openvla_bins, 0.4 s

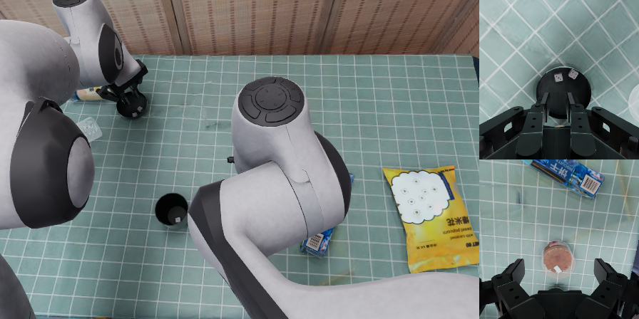R 40 61 672, 2 38 93, 5 93 -38, 85. L -289 -170 935, 3 37 93, -71 66 -24, 21. Camera 850, -3 -37 -93

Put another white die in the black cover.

128 128 128 128 128 128 255 129 132 135 128 128 128 64
